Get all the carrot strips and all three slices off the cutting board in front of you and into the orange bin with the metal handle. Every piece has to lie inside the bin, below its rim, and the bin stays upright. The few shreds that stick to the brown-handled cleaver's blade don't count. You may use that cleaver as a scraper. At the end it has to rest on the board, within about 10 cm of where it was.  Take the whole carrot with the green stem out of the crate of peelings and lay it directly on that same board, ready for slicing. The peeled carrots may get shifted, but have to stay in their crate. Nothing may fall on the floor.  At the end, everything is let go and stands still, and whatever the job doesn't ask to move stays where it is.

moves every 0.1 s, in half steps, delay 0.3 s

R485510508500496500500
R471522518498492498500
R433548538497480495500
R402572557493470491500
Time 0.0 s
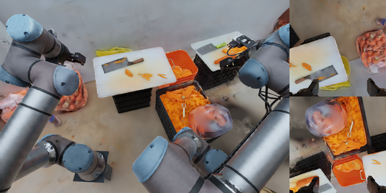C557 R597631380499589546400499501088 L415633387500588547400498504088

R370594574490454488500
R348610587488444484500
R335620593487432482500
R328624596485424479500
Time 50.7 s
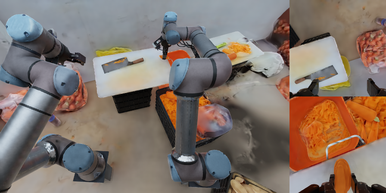C557 R541703476499600502497502400032 L415633387500588547400498504088

R688552565498460498490
R661582555498472498490
R617630539498482500490
R581668527500490500490
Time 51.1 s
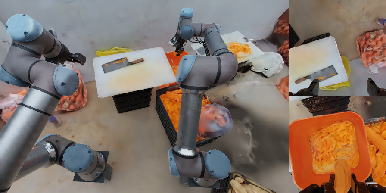C557 R566704486500600500521500402032 L415633387500588547400498504088

R548698516
R525718506
R512728500
R504732499
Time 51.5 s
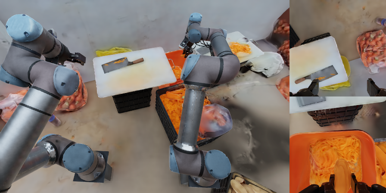C557 R580720491500600500528500404032 L415633387500588547400498504088

R503718496
R501704496
R501664496
R501630496
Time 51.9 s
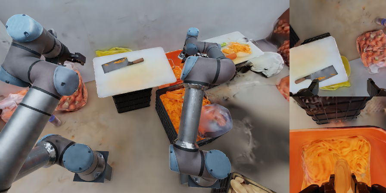C557 R581743491500600500528500404032 L415633387500588547400498504088

R500592498
R500564498
R500538498500500500530
R500520500500500500530
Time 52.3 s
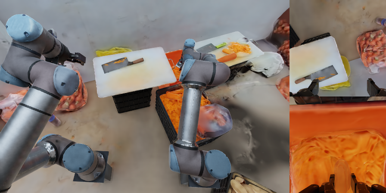C557 R581764491500600500528500404032 L415633387500588547400498504088

R500510500500500500530
R500506500500500500530
R500502500500500500525
R500502500500500500509
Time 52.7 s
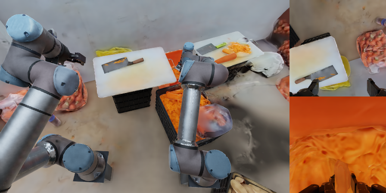C557 R581770491500600500528500404037 L415633387500588547400498504088

hold
hold
R500478500
R502456500
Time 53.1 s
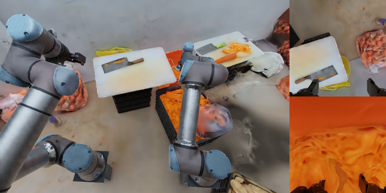C557 R581770491500600500528500404062 L415633387500588547400498504088

R502404500
R502352502
R500310498
R501284492
R504288464500498500510
R506300438502496500510
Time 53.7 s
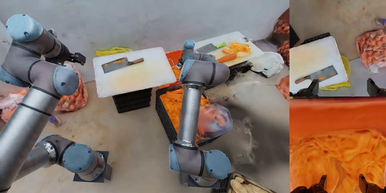C557 R581762491500600500528500404062 L415633387500588547400498504088

R512344388504482503510
R515386344504468503510
R517426306507452505500
R519456282509440506500
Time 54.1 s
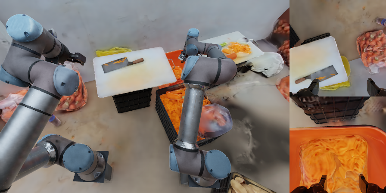C557 R582735486500600500530500404070 L415633387500588547400498504088

R519484270511432506500
R520504266511428506500
R516538290511434506500
R514568314509440506500
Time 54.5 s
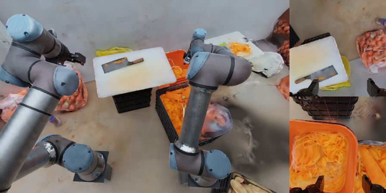C557 R584727467498600502545503411072 L415633387500588547400498504088

R508576362507454505500
R506578402506466503500
R504560438504478503500
R502546462502486500500
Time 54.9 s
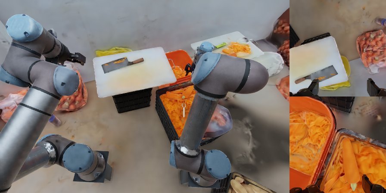C557 R586732439494600505570508429072 L415633387500588547400498504088

R502528478502492500500
R500520486
R499510492
R499506496
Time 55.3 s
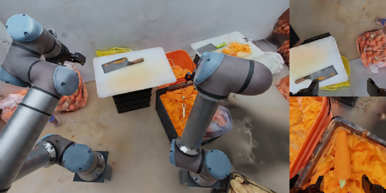C557 R587739432493600506576510436072 L415633387500588547400498504088

hold
hold
hold
hold
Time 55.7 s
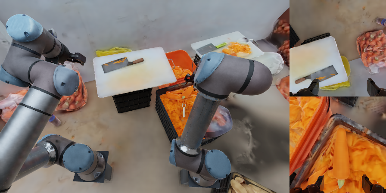C557 R587740431493600506577510436072 L415633387500588547400498504088

hold
R505520509
R510540516
R514576529
R518606539
R516616537
R511618534
R506606525
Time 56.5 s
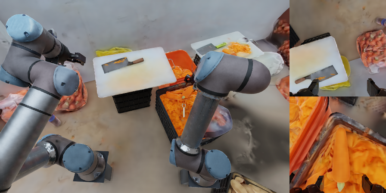C557 R587745433492600506577510436072 L415633387500588547400498504088

R501594518
R498572512
R497554508
R497534506500500500460
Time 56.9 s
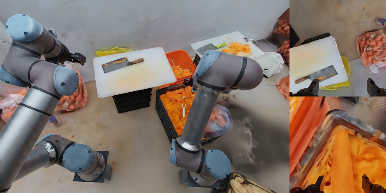C557 R589760437492600506576510436072 L415633387500588547400498504088

R497520504500500500460
R499510504500500500460
R499504504
R499502504500500500460
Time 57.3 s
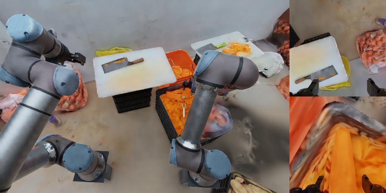C557 R589767437492600506576510436072 L415633387500588547400498504088

R499500504500500500460
R499500504500500500460
R500500502500500500460
R500484500
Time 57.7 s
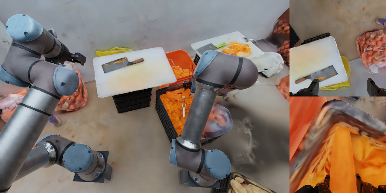C557 R589767437492600506576510436048 L415633387500588547400498504088

R500470500
R502442490
R505416485
R507414479
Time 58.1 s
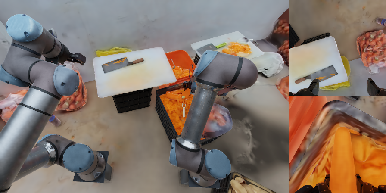C557 R589767438492600506576510436048 L415633387500588547400498504088

R510420475
R509436479
R507452483
R504468488
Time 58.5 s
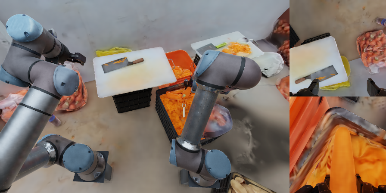C557 R589758436492600506576510436048 L415633387500588547400498504088

R503480492
R503488494
R503492496
R503494496
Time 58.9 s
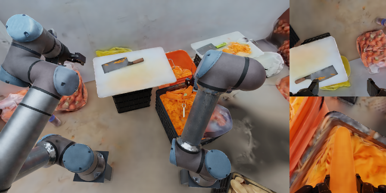C557 R590753434492600506576510436048 L415633387500588547400498504088

hold
hold
hold
hold
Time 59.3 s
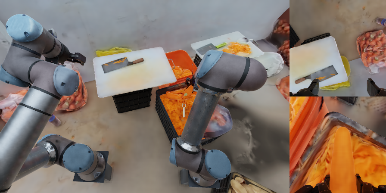C557 R590752434492600506576510436048 L415633387500588547400498504088

hold
R500484500
R498464500
R498416498
R499372496
R499330496500496500490
R501302494502490498490
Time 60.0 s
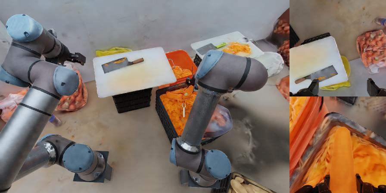C557 R590750434492600506576510436048 L415633387500588547400498504088

R499284496503476496490
R498276498505464495490
R477290504505456495490
R456308509507450493490
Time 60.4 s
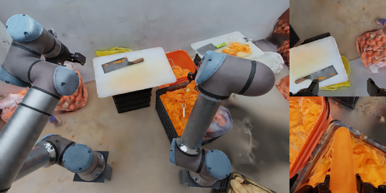C557 R590729433492600506578510438048 L415633387500588547400498504088

R407344521507442493490
R369376531508434491490
R331416543508428491490
R306448549510422491490
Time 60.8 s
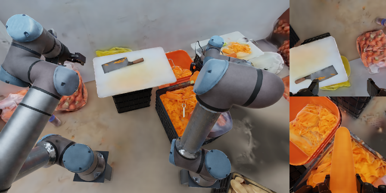C557 R587705434493600507588509454048 L415633387500588547400498504088

R291470553510420489490
R282488556510420489490
R276496557508422491490
R274498558508426491490
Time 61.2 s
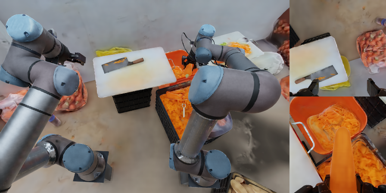C557 R570696438494599509597507479048 L415633387500588547400498504088

R278506557507434493490
R282512554507442493490
R318528545505458495490
R352544537503472496490
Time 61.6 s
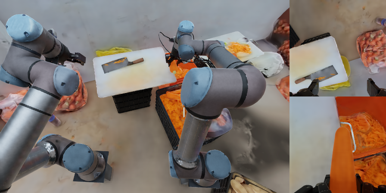C557 R544694445495599511599504511048 L415633387500588547400498504088

R400562526502484498490
R438574518500492498490
R466570513
R482564509
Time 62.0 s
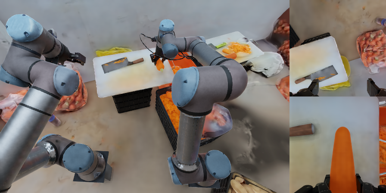C557 R520698451495599512595501531048 L415633387500588547400498504088

R491552505
R496542501
R496530501
R498520500
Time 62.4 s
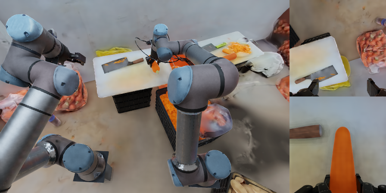C557 R516704453495599512595500533048 L415633387500588547400498504088

R498514500
R498510500
R498508500
R498506500
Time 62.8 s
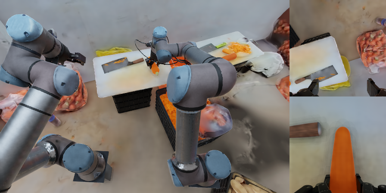C557 R516708453495599512595500533048 L415633387500588547400498504088

R498504500
hold
hold
hold
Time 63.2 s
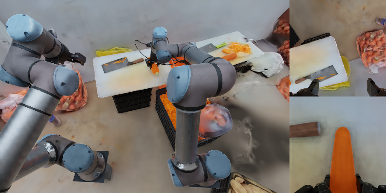C557 R515709453496599512595500533048 L415633387500588547400498504088

R500500500500500500527
R500498500500500500527
R500498500500500500527
R500498500500500500527
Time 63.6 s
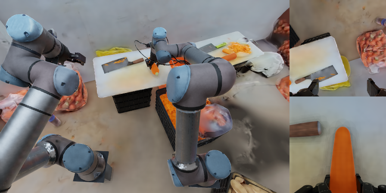C557 R515709453496599512595500533048 L415633387500588547400498504088

R500480498500500500524
R500462498500500500508
R503424494
R503386494
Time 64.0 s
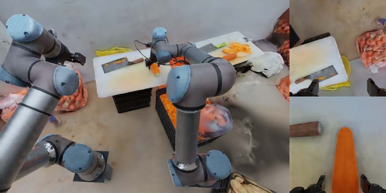C557 R515709453496599512595500533075 L415633387500588547400498504088

R503366492
R504356490
R505374493
R505394493
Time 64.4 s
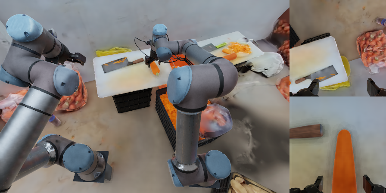C557 R515702452496599511595500533075 L415633387500588547400498504088

R505422495
R505444497
R502464498
R502476498
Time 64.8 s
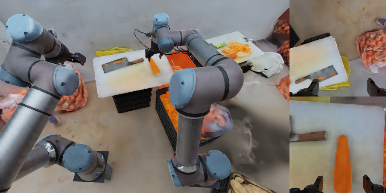C557 R516687451496599511595500533075 L415633387500588547400498504088

R502486500
R502490500
R502492500
R502494500
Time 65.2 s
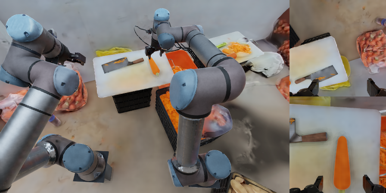C557 R516683451496599511595500533075 L415633387500588547400498504088

R502494500
R502496500
hold
hold
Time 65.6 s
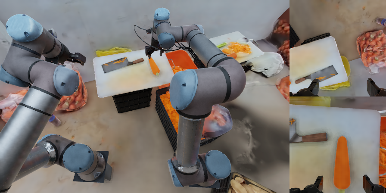C557 R516682451496599511595500533075 L415633387500588547400498504088

hold
hold
hold
hold
